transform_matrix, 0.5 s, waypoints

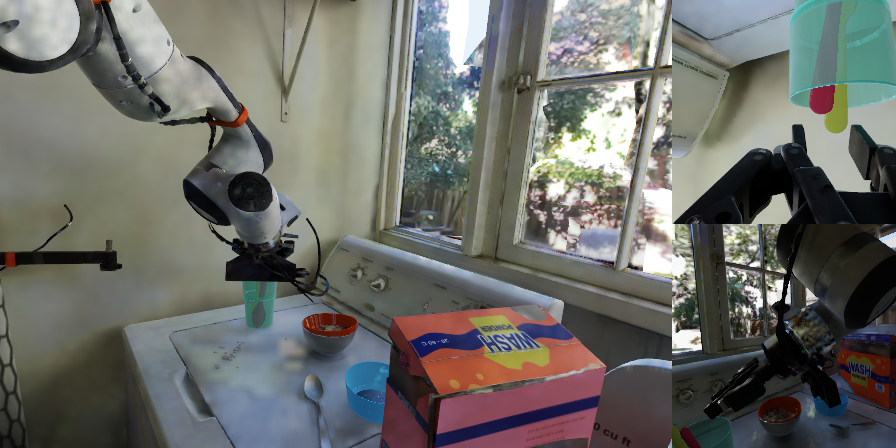R 635 347 181, 43 73 -54, -87 50 -1, 34. Camera 258 -485 422, 56 81 -16, 83 -56 7
matrix: -0.259 -0.865 0.429 0.635 -0.472 0.501 0.725 0.347 -0.843 -0.015 -0.538 0.181; gripper: 0.034

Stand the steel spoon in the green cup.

matrix: -0.443 -0.880 0.168 0.599 -0.834 0.474 0.282 0.191 -0.328 -0.015 -0.945 0.171
